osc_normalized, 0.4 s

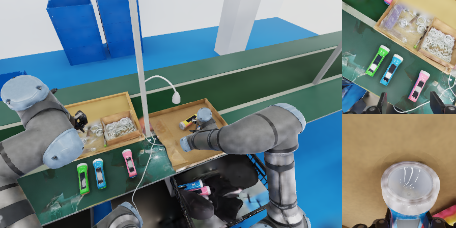R 701 -233 32, 51 -15 -85, 29 96 0, 42. L 306 342 442, 35 13 -93, 75 -63 19, 60. Camera -98 24 962, 70 -4 -72, -4 -100 1

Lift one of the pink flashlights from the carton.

[0.001, 0.001, 0.147, 0.000, 0.000, 0.000, 0.98, 0.000, 0.000, 0.000, 0.000, 0.000, 0.000, -0.37]
